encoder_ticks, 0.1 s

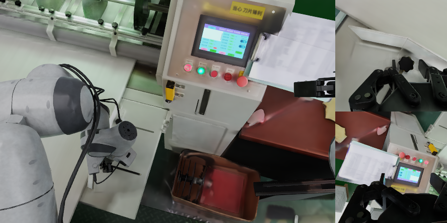R joints -5 -62 -8 -160 -4 126 -10, 349 -302 649, 47 -1 -88, -1 100 -1, 88. L joints 2 59 -2 -123 85 151 -7, 371 286 23, -7 46 -89, 98 20 2, 49. Camera 110 16 1098, 41 -2 -91, -5 -100 0
1997,1341,1962,231,2002,3481,1936,88,2075,2714,2024,645,3018,3768,1964,49

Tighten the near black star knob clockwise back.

1997,1341,1962,231,2002,3481,1936,88,2091,2718,2014,652,2986,3768,2005,49
